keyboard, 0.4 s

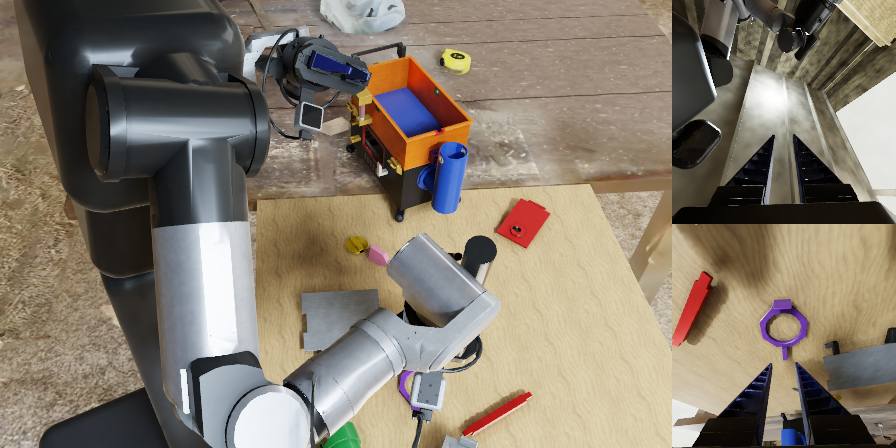R 138 852 544, 6 97 25, -98 0 21, 35. L 29 543 814, 36 -39 -85, 87 46 16, 28. Camera 895, 0 73 69, 100 0 0

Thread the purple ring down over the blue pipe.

R> d1 f14 w3 x1 L> x1
